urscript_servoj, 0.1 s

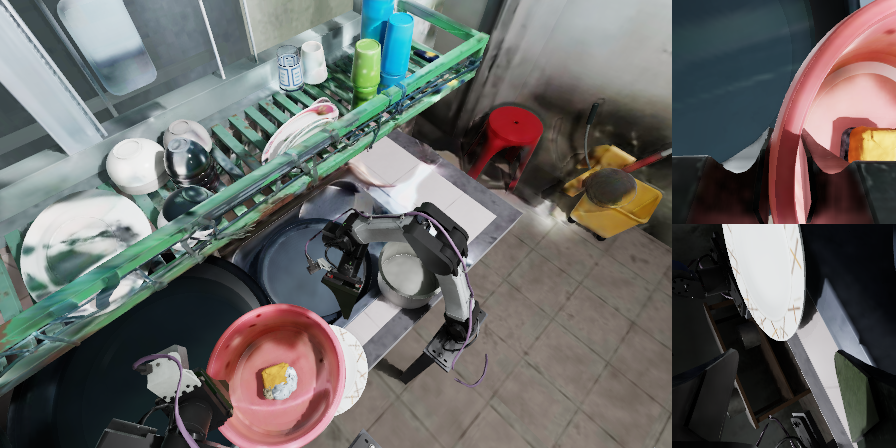R joints 9 116 73 -62 -58 -23, 255 -49 64, -27 81 -52, 26 -46 -85, 80. L joints 30 82 92 -76 44 38, 290 279 270, 60 -45 -66, -40 -88 24, 20. Camera 72 188 966, 37 -39 -84, -73 -68 0
servoj([0.1601, 2.0321, 1.2827, -1.0762, -1.0039, -0.3951]) # right
rq_move(20) # right
servoj([0.5235, 1.4325, 1.6006, -1.3217, 0.7703, 0.6718]) # left
rq_move(198) # left

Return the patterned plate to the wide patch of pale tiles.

servoj([0.1551, 2.0433, 1.2847, -1.1505, -1.0364, -0.4038]) # right
rq_move(255) # left
